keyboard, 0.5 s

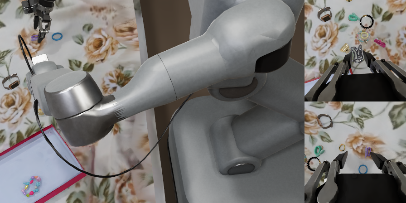R -418 1084 1063, -38 91 -14, -36 -1 93, 71. L -308 1085 759, -14 92 37, 93 0 36, 33. Camera 1146, 0 82 58, 100 0 0

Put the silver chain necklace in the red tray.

R> d32 f2 s62 k1 q7 j1 L> a29 r10 s64 q6 x6
